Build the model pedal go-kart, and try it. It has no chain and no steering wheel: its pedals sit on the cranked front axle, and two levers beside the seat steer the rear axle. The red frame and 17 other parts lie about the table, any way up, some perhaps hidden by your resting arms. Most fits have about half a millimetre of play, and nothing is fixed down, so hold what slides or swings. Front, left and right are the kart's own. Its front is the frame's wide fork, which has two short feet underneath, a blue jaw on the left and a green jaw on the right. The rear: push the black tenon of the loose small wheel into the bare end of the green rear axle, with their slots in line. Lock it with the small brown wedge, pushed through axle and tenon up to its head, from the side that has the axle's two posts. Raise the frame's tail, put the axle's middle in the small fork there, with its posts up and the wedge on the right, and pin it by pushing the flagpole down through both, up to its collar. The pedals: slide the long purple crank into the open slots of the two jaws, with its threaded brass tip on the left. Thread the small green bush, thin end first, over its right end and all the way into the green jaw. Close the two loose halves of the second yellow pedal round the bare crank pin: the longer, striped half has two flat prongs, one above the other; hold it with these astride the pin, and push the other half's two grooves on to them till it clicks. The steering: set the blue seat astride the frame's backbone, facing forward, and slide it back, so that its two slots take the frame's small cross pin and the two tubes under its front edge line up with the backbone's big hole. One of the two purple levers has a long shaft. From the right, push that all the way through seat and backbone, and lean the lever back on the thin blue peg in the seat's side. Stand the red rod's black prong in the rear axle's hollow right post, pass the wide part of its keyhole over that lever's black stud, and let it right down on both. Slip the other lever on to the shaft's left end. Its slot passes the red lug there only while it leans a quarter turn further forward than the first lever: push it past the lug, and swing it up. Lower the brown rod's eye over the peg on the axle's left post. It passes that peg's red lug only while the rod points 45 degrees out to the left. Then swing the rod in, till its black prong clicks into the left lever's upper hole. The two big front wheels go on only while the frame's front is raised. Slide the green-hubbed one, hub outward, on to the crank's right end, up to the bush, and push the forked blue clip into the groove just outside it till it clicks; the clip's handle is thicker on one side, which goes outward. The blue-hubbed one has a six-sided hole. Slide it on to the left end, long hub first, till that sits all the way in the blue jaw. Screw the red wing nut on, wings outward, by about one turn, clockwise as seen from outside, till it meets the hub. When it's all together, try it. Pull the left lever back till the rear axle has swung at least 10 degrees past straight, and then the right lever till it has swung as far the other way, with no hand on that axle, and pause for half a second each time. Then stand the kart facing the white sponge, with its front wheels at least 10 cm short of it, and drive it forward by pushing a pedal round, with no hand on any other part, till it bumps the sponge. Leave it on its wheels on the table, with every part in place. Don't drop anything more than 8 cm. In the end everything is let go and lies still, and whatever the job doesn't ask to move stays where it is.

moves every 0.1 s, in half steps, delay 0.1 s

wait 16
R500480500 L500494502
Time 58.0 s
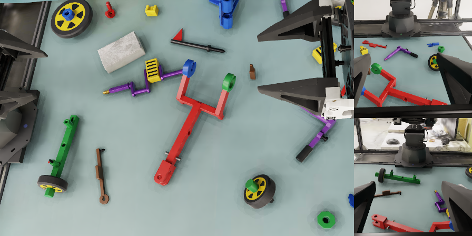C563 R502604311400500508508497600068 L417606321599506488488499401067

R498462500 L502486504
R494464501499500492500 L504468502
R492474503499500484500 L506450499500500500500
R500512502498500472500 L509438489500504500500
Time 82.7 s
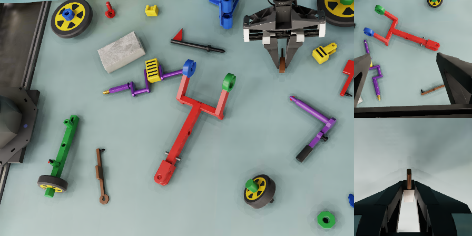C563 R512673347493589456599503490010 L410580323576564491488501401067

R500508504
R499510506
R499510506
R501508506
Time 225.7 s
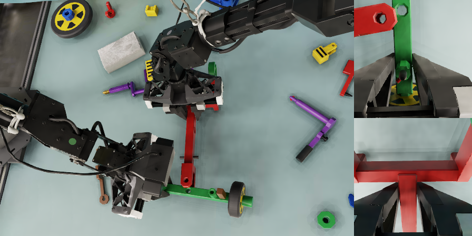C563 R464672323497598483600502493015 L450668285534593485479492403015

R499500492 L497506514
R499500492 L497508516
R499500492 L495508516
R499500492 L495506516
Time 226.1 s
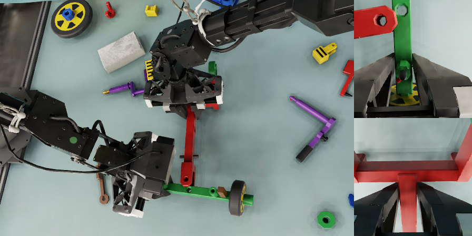C563 R464672323497599483600502493015 L451669285534593485480492402015

R499500492 L495506514
R499500492 L495506514
R499500492 L495506514
R499500492 L495506514
R499500494 L495506514
R499500494 L495506514
R499500494 L495506512
R499500494 L495504512
R499500492 L497504510
R499500492 L497502510
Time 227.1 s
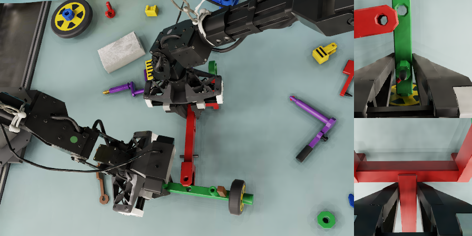C563 R464672323497599483600502494015 L451669286533593485480492402015

R499500492 L499502510
R499500492 L499502510
R499500492 L499502508
R499500494 L499502508
R499500494 L499502508
R499500494 L499502508
R499500494 L499502508
R499500494 L499502508
R499500494 L499502508
R499500494 L499502508
R499500494 L499500508
R500500496 L499500508
R500500496 L501500508
R500500496 L501500508
R500500496 L503498508
R500500498500500500509 L503498508
L501500508
L503498508
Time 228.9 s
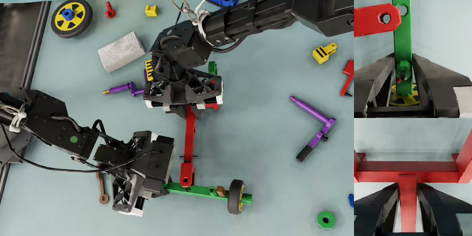C563 R464672322497599483600502495015 L450669286533593485480492402015

R501500508 L504496500
R501500516 L504496500
R501500514 L502496498
R501500514 L504496496
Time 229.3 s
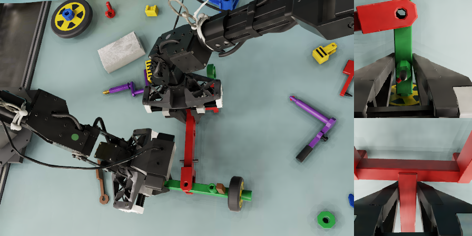C563 R463672320497598482600502496015 L450670288532594486481492402015

R502500522 L501496490
R502500522 L501496486
R502500522 L501496486
R502500524 L501496486
R502500522 L501496486
R502500524 L501496486
R502500522 L499496488
R502500522 L499496488
R502500524 L501496490
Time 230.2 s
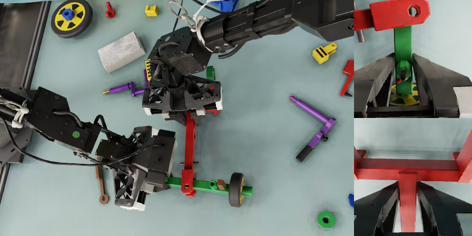C563 R463672319498598482600502497015 L450670288532594486482492402015

R502500524 L499496490
R502500524 L501496490
R502500524 L501496490
R502500524 L499496490
R502500526 L501496490
R502500526 L501496490
R502500522 L499496490
R502500524 L496498482
R502500524 L494498474
R502500524 L492500477
R502500524 L490502481
R502500522 L490502483500506500490
